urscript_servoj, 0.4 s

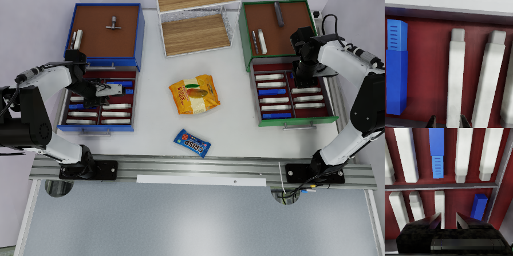R joints 13 100 73 -59 16 99, 328 -370 99, 11 -25 -96, 99 9 9, 23. L joints 3 88 48 -45 17 87, 261 367 61, 10 -27 -96, -99 -10 -8, 22. Camera -162 28 898, 35 1 -94, 1 -100 0
servoj([0.2271, 1.7466, 1.2728, -1.0351, 0.2756, 1.7220]) # right
rq_move(195) # right
servoj([0.0565, 1.5309, 0.8426, -0.7877, 0.2917, 1.5265]) # left
rq_move(195) # left

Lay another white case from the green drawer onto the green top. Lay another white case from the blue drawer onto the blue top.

servoj([0.2176, 1.7507, 1.2391, -1.0465, 0.3085, 1.7351]) # right
servoj([0.0598, 1.5561, 0.8241, -0.7747, 0.3229, 1.5612]) # left
rq_move(197) # left
